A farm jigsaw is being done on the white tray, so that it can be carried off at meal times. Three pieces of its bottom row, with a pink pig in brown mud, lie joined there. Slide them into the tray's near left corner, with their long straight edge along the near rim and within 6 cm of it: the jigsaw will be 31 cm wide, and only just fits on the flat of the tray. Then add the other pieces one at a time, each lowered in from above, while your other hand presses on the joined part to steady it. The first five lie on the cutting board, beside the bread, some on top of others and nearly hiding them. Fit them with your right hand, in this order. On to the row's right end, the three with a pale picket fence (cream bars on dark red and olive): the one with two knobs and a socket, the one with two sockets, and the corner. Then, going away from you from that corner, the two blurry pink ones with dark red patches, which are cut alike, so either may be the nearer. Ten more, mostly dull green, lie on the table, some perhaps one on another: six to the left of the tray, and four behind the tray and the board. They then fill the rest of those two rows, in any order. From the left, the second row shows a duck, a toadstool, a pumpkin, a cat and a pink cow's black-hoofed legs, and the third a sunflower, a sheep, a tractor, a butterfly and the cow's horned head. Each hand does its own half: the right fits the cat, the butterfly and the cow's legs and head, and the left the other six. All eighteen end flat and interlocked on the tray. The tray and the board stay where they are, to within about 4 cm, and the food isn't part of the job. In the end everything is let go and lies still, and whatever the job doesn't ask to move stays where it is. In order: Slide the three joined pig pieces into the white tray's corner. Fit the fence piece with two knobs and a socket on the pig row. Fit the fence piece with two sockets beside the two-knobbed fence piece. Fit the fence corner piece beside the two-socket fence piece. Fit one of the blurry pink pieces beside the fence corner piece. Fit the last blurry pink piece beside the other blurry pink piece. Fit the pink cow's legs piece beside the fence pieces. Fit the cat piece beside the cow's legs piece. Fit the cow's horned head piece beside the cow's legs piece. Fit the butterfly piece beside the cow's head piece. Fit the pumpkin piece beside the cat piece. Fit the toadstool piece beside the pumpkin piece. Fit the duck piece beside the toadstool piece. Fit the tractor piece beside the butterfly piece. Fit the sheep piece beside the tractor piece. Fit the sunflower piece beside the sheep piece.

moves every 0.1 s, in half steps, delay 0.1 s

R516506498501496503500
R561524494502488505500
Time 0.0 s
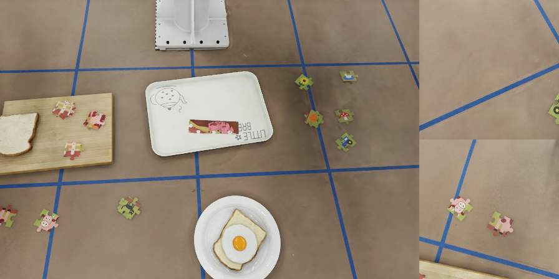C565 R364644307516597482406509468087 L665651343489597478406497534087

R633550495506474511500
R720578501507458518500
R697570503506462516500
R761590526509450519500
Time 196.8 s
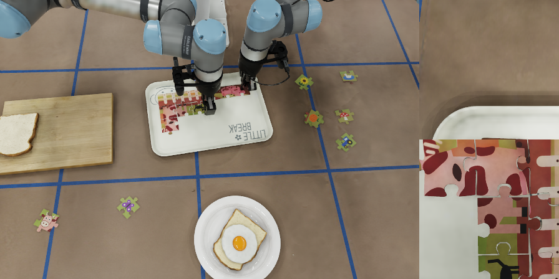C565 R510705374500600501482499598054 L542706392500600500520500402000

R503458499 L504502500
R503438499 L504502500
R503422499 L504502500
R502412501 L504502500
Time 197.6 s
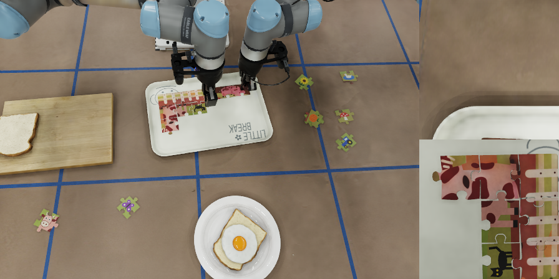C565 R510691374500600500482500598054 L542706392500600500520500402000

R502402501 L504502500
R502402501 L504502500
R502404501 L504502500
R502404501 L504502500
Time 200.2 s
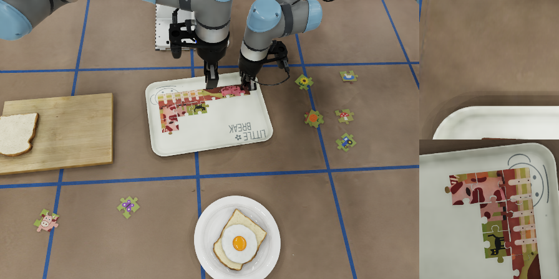C565 R510669374500600501497499600054 L542706392500600500520500402000

R502498501500672500500 L504502500
R503498499500678500500 L504502500
R504496500500682500500 L504502500
R504496500500686500500 L504502500
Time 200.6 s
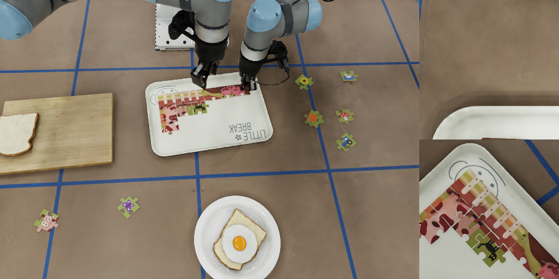C565 R510669374500600501559500580054 L542706392500600500520500402000

R504498500500690500500 L504502500
R504496500500692500500 L504502500
R504496500500652500500 L504502500
R504496500500612500500 L504502500
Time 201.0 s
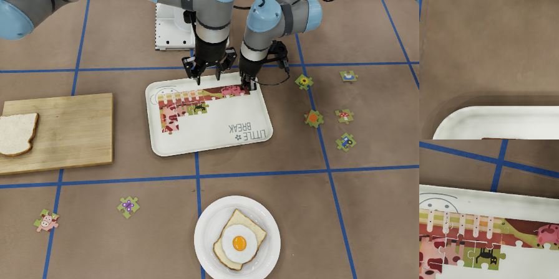C565 R510669374500600500597500522054 L542706392500600500520500402000

R504496500500572500500 L504502500
R505496498500540500500 L504502500
R503496497500518500500 L504502500
R503496497500508500500 L504502500
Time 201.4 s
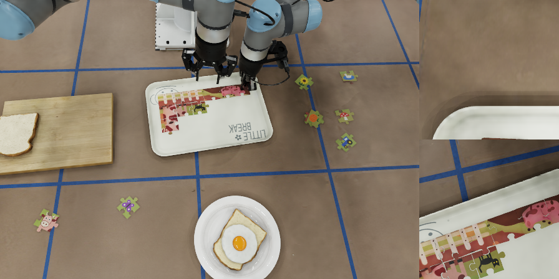C565 R510669374500600500599501485054 L542706392500600500520500402000

R503496497 L504502500
R503496497 L504502500
R503498497 L504502500
R500502491498504499500 L504502500
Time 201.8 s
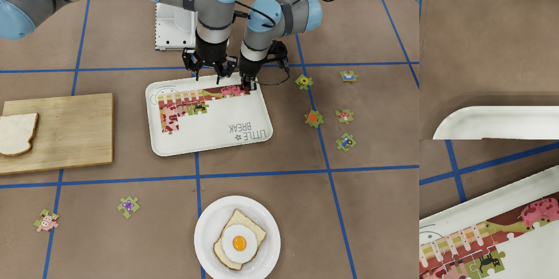C565 R510669374499600500598501483054 L542706392500600500520500402000

R486512468498512499500 L504502500
R462530431499528502500 L504502500
R429552388499546502500 L504502500
R387572342498566504500 L504502500
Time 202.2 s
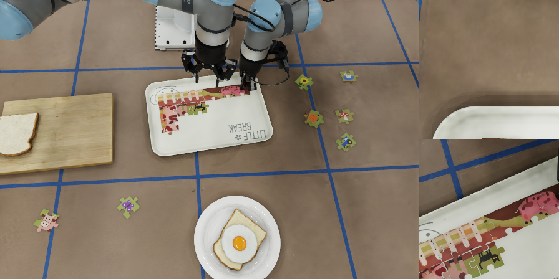C565 R508670371499600500597501477054 L542706392500600500520500402000

R348586303498584506500 L504502500
R370570337498570504500 L504502500
R338574316498582504500 L504502500
R303576297497594503500 L504502500
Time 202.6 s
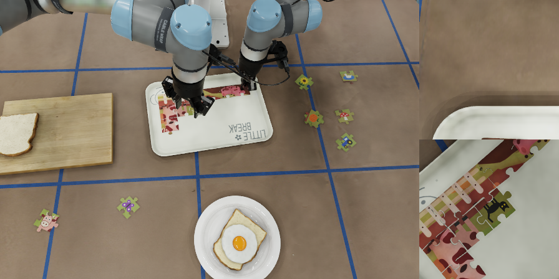C565 R494679351498600500586502449054 L542706392500600500520500402000

R333560336497576503500 L504502500
R293562314497590503500 L504502500
R340544365497566501500 L504502500
R295546344497580501500 L504502500
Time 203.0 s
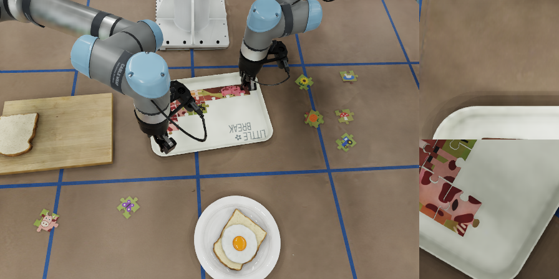C565 R473687330496600500563502422054 L542706392500600500520500402000

R341534383498560499500 L504502500
R292536362498578499500 L504502500
R248536352499592497500 L504502500
R288528380499576497500 L504502500
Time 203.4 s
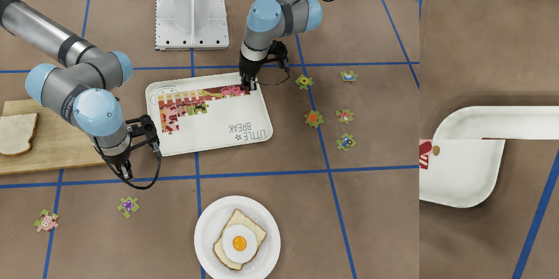C565 R452692313496600500537501407054 L542706392500600500520500402000

R257524377499584497500 L504502500
R319516415499562497500 L504502500
R295514415497568497500 L504502500
R282510421497572497500 L504502500
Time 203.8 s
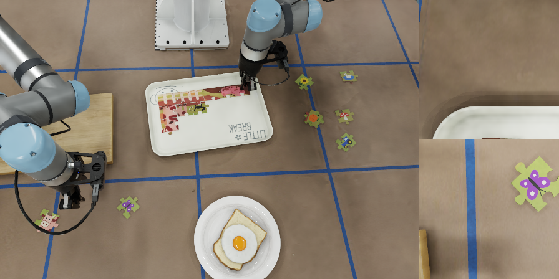C565 R426695299497600501504501400054 L542706392500600500520500402000

R273508425498574495500 L504502500
R290506437498568495500 L504502500
R332504455500552496500 L504502500
R387502473499534497500 L504502500
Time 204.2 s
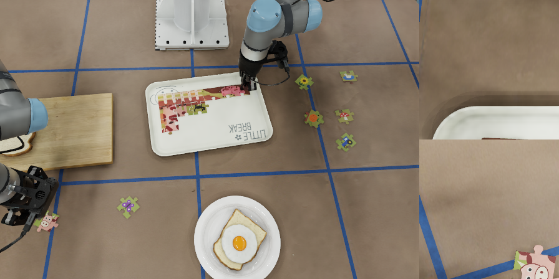C565 R401696290499600500474500403054 L542706392500600500520500402000

R432500486501520498500 L504502500
R462500492500510500500 L504502500
R480500496 L504502500
R487500499 L504502500
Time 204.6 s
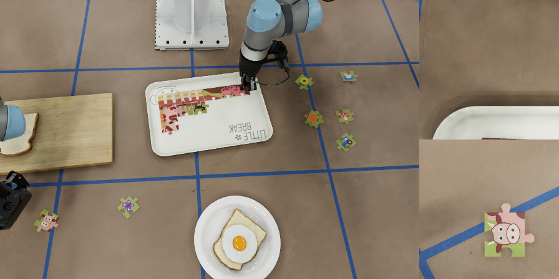C565 R391696287500600500463500407054 L542706392500600500520500402000

R492500499 L504502500
R494500499 L504502500
L504502500
L504502500
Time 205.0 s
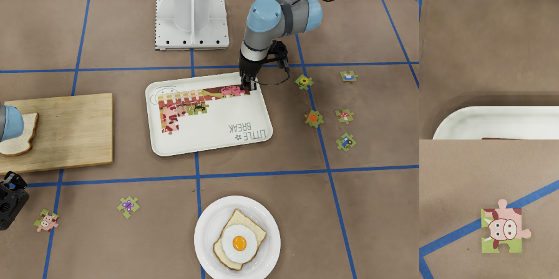C565 R389696287500600500462500407054 L542706392500600500520500402000

L504502500
L504502500
L504502500
L504502500
R519520491 L504502500
R553558479 L504502500
R571576472 L504502500
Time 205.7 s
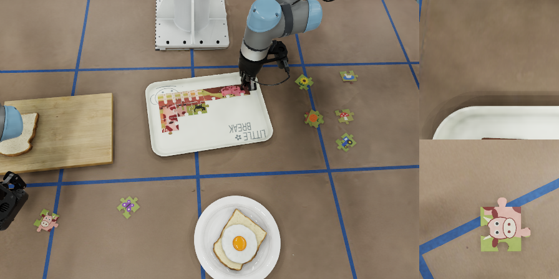C565 R389697287500600500463500407054 L542706392500600500520500402000

R569568477 L504502500
R550550485 L504502500
R532528492 L504502500
R519516497 L504502500
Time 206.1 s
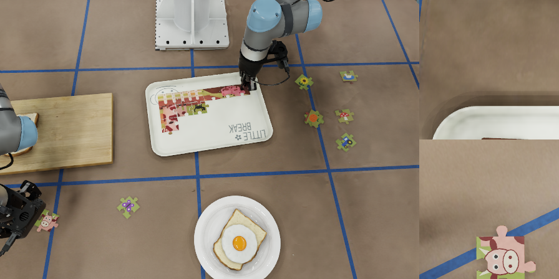C565 R396704284500600500463500407054 L542706392500600500520500402000

R513508499 L504502500
R511504500 L504502500
R508502501 L504502500
R506500502 L504502500
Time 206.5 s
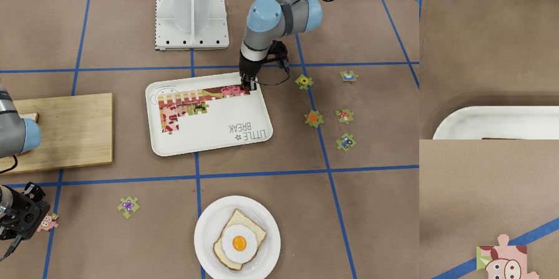C565 R397706284500600500463500407054 L542706392500600500520500402000

L504502500
L504502500
L504502500
L504502500
L504502500
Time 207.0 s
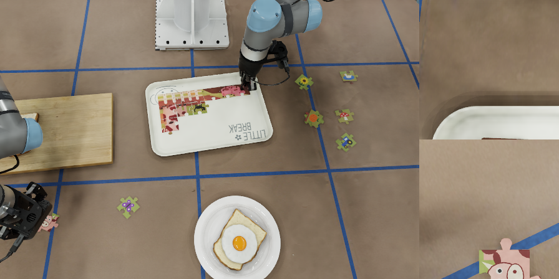C565 R398706284500600500463500407054 L542706392500600500520500402000

L504502500
R496500500 L504502500
R496502500 L504502500
L504502500
L504502500
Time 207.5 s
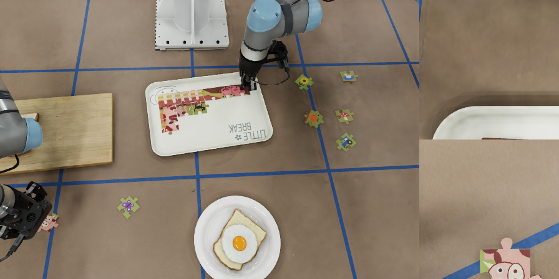C565 R398706284500600500463500407054 L542706392500600500520500402000

L504502500
L504502500
R498504499500502500500 L504502500
R498506499 L504502500
R501506498 L504502500
R501506498 L504502500
R503506499 L504502500
R504506500 L504502500
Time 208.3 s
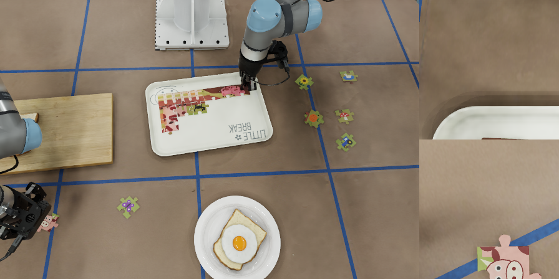C565 R397707284499600500462500407054 L542706392500600500520500402000

R506504501 L504502500
R506502501 L504502500
R508500501 L504502500
R508500501 L504502500
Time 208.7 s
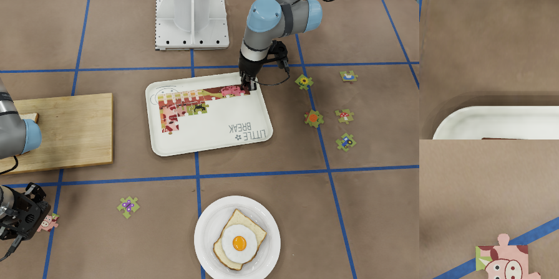C565 R397707284500600500462500408054 L542706392500600500520500402000

R508500501500500500495 L504502500
R508500501500500500495 L504502500
R506500501500500500495 L504502500
R504498500 L504502500
R503500499500500500494 L504502500
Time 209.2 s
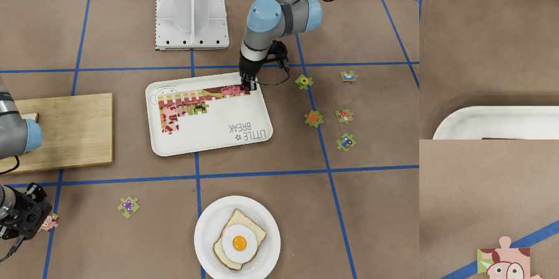C565 R397707284499600500462500408050 L542706392500600500520500402000

R500500500500500500494 L504502500
R500500500500500500494 L504502500
L504502500
R497500501500500500493 L504502500
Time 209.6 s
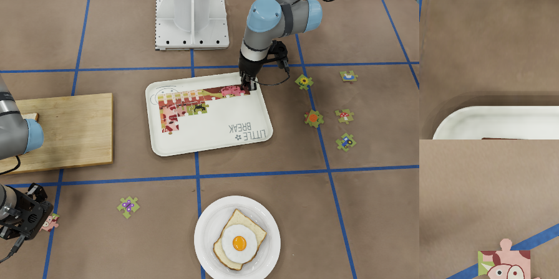C565 R398707284499600500462500407045 L542706392500600500520500402000

R497500501500500500494 L504502500
R497500501500500500494 L504502500
L504502500
R496502500 L504502500
R496502500 L504502500
R496502500 L504502500
L504502500
L504502500
L504502500
R498490499 L504502500
R498480499 L504502500
R498458499500516500490 L504502500
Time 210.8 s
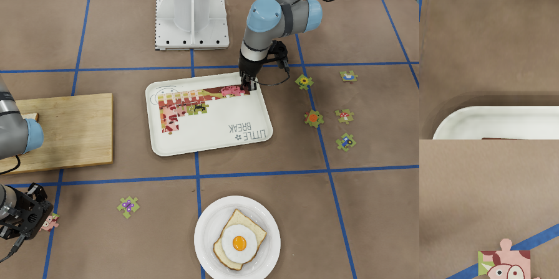C565 R398707284500600500462500407044 L542706392500600500520500402000

R499436497500532500490 L504502500
R501420498500548500490 L504502500
R501412498500558500490 L504502500
R501406498500562500490 L504502500
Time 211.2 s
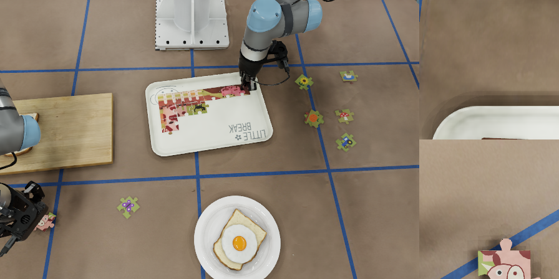C565 R398701284499600500453500412044 L542706392500600500520500402000

R501404498498566499490 L504502500
R499404497498566499490 L504502500
R499404497498566499490 L504502500
R499402497500566500490 L504502500
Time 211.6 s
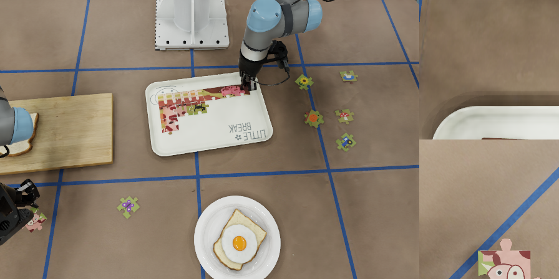C565 R398690284499600500431500428044 L542706392500600500520500402000

R501402498500568500490 L504502500
R501402498500568500490 L504502500
R501402498500568500490 L504502500
R500424500500594500490 L504502500
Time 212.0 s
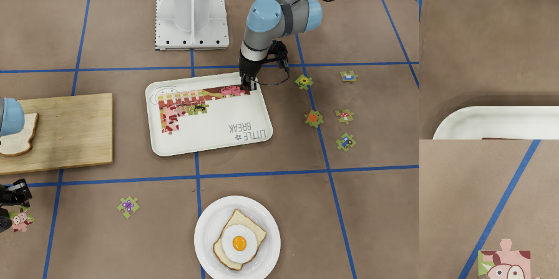C565 R398679284499600500414500449044 L542706392500600500520500402000

R501448498498620499490 L504502500
R501468498498646499490 L504502500
R501482498498662499490 L504502500
R499490497500670500490 L504502500
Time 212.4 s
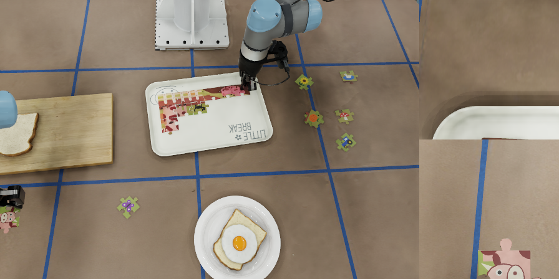C565 R398672284500600500400500493044 L542706392500600500520500402000

R499492497500674500490 L504502500
R499494497500634500490 L504502500
R499494497500594500490 L504502500
R499496497498556499490 L504502500
